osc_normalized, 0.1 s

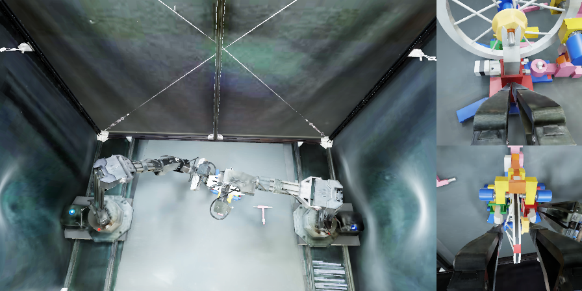R 107 -55 193, 8 -4 -100, 24 97 -2, 28. L 172 -7 69, -20 -83 -52, -97 24 -1, 0. Camera -202 5 1269, 43 -2 -90, 2 -100 3

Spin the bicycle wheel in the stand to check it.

[0.000, 0.000, 0.000, 0.000, 0.000, 0.000, 0.01, -0.001, 0.002, -0.003, 0.000, 0.000, 0.000, 1.00]
